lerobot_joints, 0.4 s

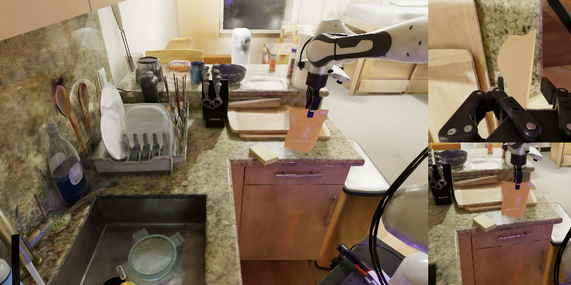R joints -75 40 56 -86 -32 107 -62, 573 -376 177, 0 2 -100, -71 70 1, 57. Camera 32 510 656, 67 -50 -55, -60 -80 0
{"j1.pos": -75.3, "j2.pos": 40.1, "j3.pos": 56.0, "j4.pos": -85.7, "j5.pos": -32.4, "j6.pos": 107.4, "j7.pos": -62.4, "grip.pos": 64}

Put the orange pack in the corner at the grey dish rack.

{"j1.pos": -75.4, "j2.pos": 40.0, "j3.pos": 55.1, "j4.pos": -88.3, "j5.pos": -33.7, "j6.pos": 110.3, "j7.pos": -61.9, "grip.pos": 59}
